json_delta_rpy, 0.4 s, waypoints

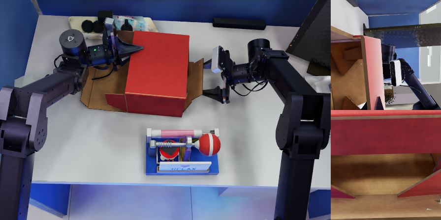R 496 -156 54, 9 90 -43, 99 -11 -2, 87. L 553 35 123, 23 -97 2, -4 1 100, 3. Camera 6 4 868, 43 -5 -90, -1 -100 5

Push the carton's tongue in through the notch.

{"right": {"position": {"x": -0.6, "y": 8.1, "z": 13.0}, "rotation": {"roll": 2.2, "pitch": -0.8, "yaw": 1.0}, "grip": 1.00}, "left": {"position": {"x": -4.8, "y": -5.1, "z": -11.8}, "rotation": {"roll": 0.5, "pitch": 2.0, "yaw": -1.1}, "grip": 0.00}}
